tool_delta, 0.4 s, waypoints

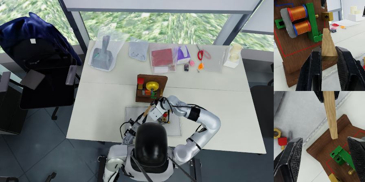R 96 856 281, -35 93 13, -67 -35 65, 55. L 40 901 256, 56 -10 82, 82 18 -54, 17. Camera 1038, -1 91 41, 100 1 0

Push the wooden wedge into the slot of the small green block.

R506496498468550524505 L544431466520494491486
